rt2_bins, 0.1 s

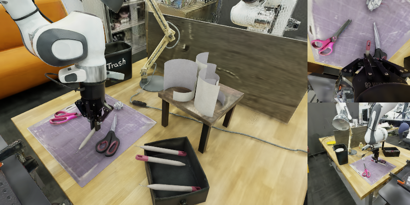R 408 63 41, -20 -7 -98, 34 -94 0, 12. Camera 190 -381 486, 61 51 -61, 64 -77 -1

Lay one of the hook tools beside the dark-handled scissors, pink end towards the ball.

0 128 128 127 128 128 129 255
